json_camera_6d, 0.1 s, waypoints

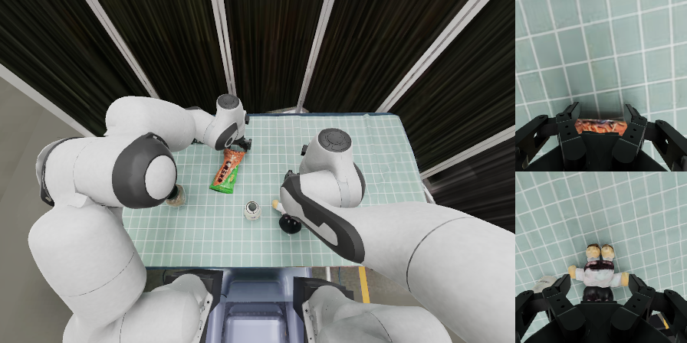R 162 58 747, 0 39 92, 96 24 -10, 85. L -94 -106 970, -1 35 94, 98 20 -6, 65. Camera 876, 0 -38 -93
{"right": {"position": [0.162, 0.058, 0.747], "rotation": [0.265, -0.890, 0.371, 0.964, 0.244, -0.102], "gripper": 0.085}, "left": {"position": [-0.094, -0.106, 0.970], "rotation": [0.206, -0.917, 0.343, 0.979, 0.196, -0.064], "gripper": 0.065}}

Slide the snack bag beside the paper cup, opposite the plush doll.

{"right": {"position": [0.162, 0.059, 0.747], "rotation": [0.278, -0.889, 0.364, 0.960, 0.256, -0.109], "gripper": 0.085}, "left": {"position": [-0.104, -0.064, 0.949], "rotation": [0.210, -0.916, 0.343, 0.978, 0.194, -0.080], "gripper": 0.065}}
